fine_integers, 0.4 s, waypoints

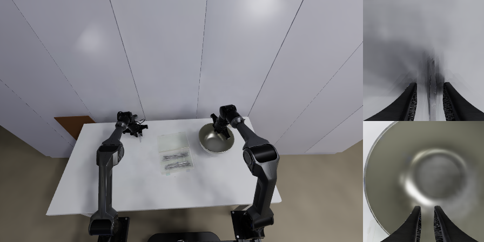R 441 -222 144, 18 4 -98, -89 -43 -18, 13. L 528 267 16, 7 -11 -99, 14 -98 12, 25. Camera -85 -7 913, 62 -1 -78, -4 -100 -1
44096,-22248,14394,-25431,16049,-1948,1311,52827,26750,1621,30206,2152,953,2535

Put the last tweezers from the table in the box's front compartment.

44096,-22243,14395,-25426,16049,-1946,1164,53236,26452,752,30115,2162,900,2544
